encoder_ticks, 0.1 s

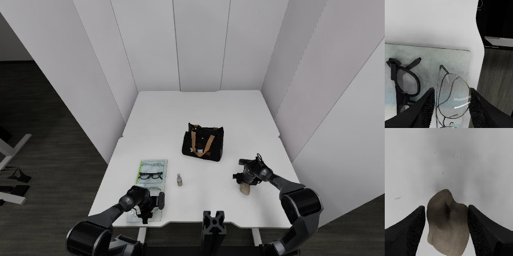R joints 13 97 -56 -8 45 29, 314 -234 79, 15 -2 -99, -14 -99 0, 52. L joints -16 73 -27 0 45 69, 162 262 62, 0 -1 -100, -100 -9 0, 41. Camera -126 27 973, 69 2 -72, 1 -100 -2
2195,3150,1413,1959,2565,2376,52,1869,2877,1738,2053,2561,2832,41

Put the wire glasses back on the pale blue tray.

2195,3150,1413,1959,2565,2376,41,1897,2908,1764,2045,2496,2865,34
